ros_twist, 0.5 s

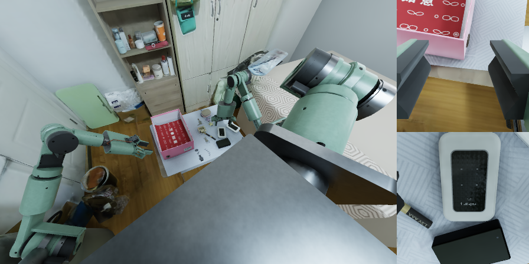R 435 -498 74, 0 0 -100, -62 -78 0, 75. L 497 -30 196, -6 -55 -83, -100 9 1, 40. Base. Head -38 55. Camera 95 -40 787, 45 -34 -82, -61 -79 0

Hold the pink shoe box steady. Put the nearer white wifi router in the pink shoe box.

right_twist: {linear: {x: -0.001, y: 0.000, z: -0.006}, angular: {x: 0.00, y: 0.00, z: 0.00}}
right_gripper: {position: 0.075}
left_twist: {linear: {x: -0.015, y: -0.122, z: -0.045}, angular: {x: -0.06, y: 0.00, z: -0.32}}
left_gripper: {position: 0.041}
cmd_vel: {linear: {x: 0.000, y: 0.000}, angular: {z: 0.000}}
head: {pan: 0.00, tilt: 0.00}
